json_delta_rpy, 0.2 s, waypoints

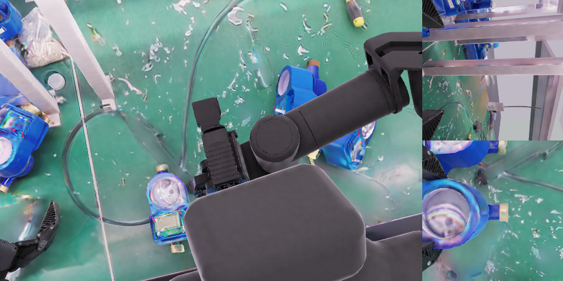R 223 -16 111, -4 -2 -100, 0 -100 2, 77. L 295 337 237, 84 -53 -7, -54 -84 -1, 108. Camera 68 56 1176, 23 -6 -97, -24 -97 0

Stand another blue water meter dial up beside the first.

{"right": {"position": {"x": 1.3, "y": 4.7, "z": -12.0}, "rotation": {"roll": 0.1, "pitch": -0.3, "yaw": 0.3}, "grip": 0.34}}
